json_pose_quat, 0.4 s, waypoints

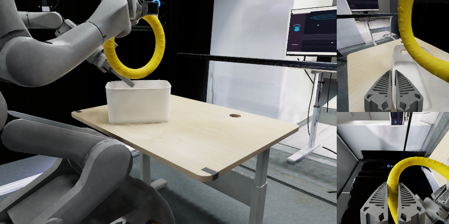R 506 98 429, 70 72 2, 1 1 -100, 35. L 536 191 132, 60 -44 -67, -57 -82 4, 13. Camera -164 -785 353, 66 69 -28, 72 -69 0
{"right": {"position": [0.506, 0.098, 0.429], "rotation": [0.662, -0.649, 0.263, -0.268], "gripper": 0.035}, "left": {"position": [0.536, 0.191, 0.132], "rotation": [0.138, 0.875, -0.263, 0.383], "gripper": 0.013}}

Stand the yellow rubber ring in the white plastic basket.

{"right": {"position": [0.505, 0.099, 0.367], "rotation": [0.653, -0.656, 0.266, -0.268], "gripper": 0.000}, "left": {"position": [0.530, 0.196, 0.151], "rotation": [0.138, 0.874, -0.262, 0.384], "gripper": 0.060}}
